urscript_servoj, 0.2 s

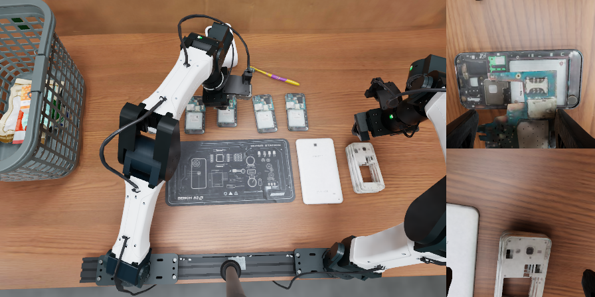R joints -21 101 77 -61 -3 -29, 326 -367 123, 14 0 -99, 14 -99 2, 91. L joints -22 141 125 -67 11 70, 457 23 69, 4 -23 -97, -100 6 -6, 53. Camera 63 32 783, 32 -1 -95, -3 -100 0
servoj([-0.3599, 1.7624, 1.3485, -1.0666, -0.0563, -0.5029]) # right
rq_move(30) # right
servoj([-0.3846, 2.4654, 2.1878, -1.1739, 0.1861, 1.2164]) # left
rq_move(123) # left

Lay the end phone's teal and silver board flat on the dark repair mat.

servoj([-0.2036, 1.9168, 1.4944, -1.1172, -0.0353, -0.7303]) # right
rq_move(29) # right
servoj([-0.4709, 2.1294, 1.6710, -0.9800, 0.1787, 1.0856]) # left
rq_move(142) # left
